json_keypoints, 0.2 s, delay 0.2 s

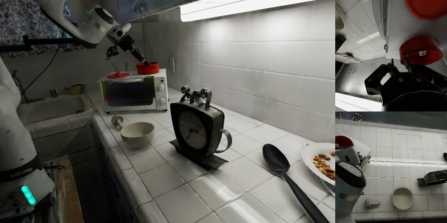R 586 229 255, 55 -31 -78, 44 90 -4, 41. Camera 170 -694 381, 45 81 -37, 86 -51 -8
{"arm": {"points": [520.1, 266.3, 348.5, 572.6, 202.2, 256.5, 599.5, 256.5, 254.0]}}

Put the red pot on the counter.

{"arm": {"points": [523.5, 267.1, 340.5, 583.9, 218.3, 247.5, 598.7, 248.3, 247.4]}}
